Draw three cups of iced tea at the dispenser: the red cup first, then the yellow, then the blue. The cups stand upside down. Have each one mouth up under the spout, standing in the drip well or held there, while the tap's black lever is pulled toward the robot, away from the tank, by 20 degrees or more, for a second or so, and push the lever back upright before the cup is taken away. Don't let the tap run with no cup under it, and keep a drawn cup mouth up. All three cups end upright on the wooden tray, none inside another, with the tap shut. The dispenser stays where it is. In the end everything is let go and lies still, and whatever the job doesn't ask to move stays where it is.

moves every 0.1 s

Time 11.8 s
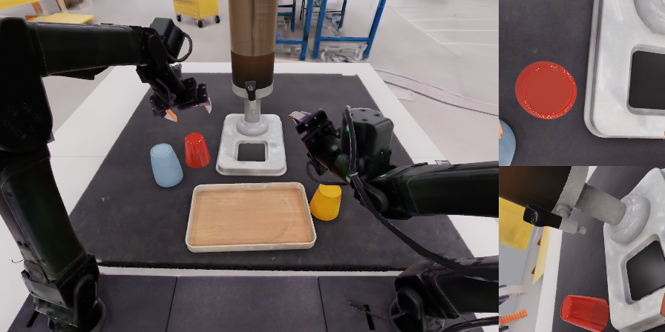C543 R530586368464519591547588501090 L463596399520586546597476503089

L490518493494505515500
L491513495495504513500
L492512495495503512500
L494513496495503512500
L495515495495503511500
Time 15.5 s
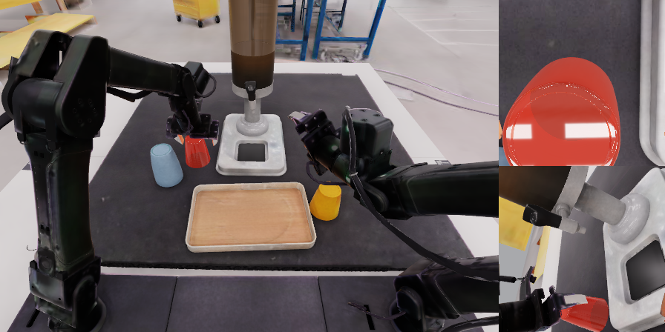C543 R530586368464519591548588501090 L463621402503593536600499494089

L493508502
L493508502
L494508502
L495507501
L498504501
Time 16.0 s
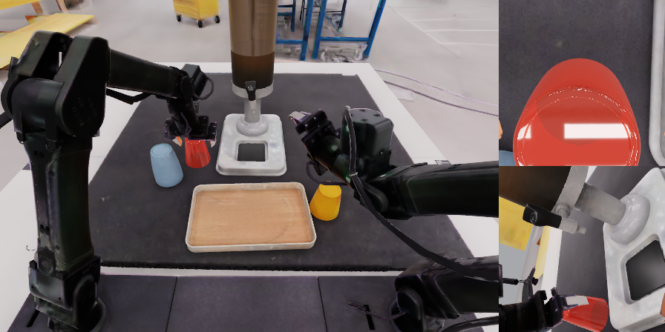C543 R530586368464519591548588501090 L461623402503593536600499495089

hold
hold
hold
hold
hold
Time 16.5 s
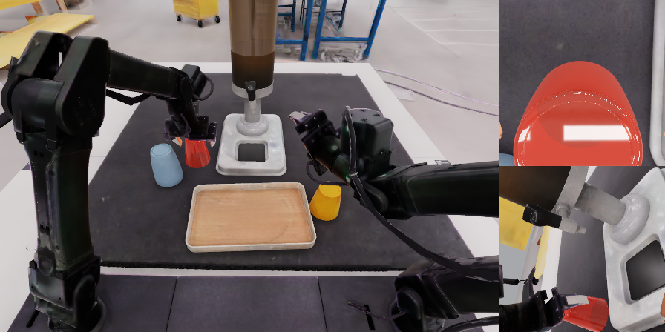C543 R530586368464519591548588501090 L461623403503593537600499495089

R499500500500500501500 L500500499499500500461
R498499500500500503500 L501500499499500500461
R495499499500499505500 L500500499499500500481
R494497498500499508500 L500500499499500500492
R493493498501499510500 L501500499499500500492
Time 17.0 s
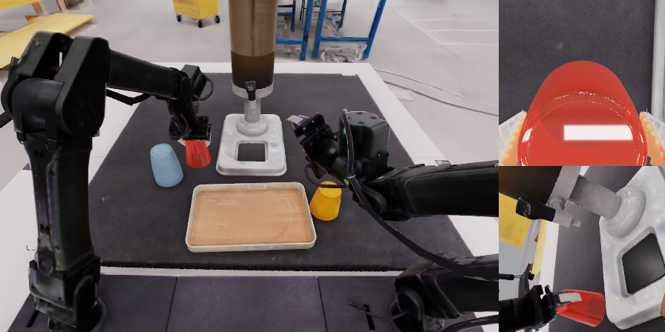C543 R529589368463521590547588499090 L461623403503593537600499495059

R492489499502499512500 L501500499499500500492
R491486500502499513500 L502492498499500498490
R491486500502499513500 L503484497500500497490
R491486499503499513500 L508470494500500492490
R492486499503499513500 L512456491501499487490
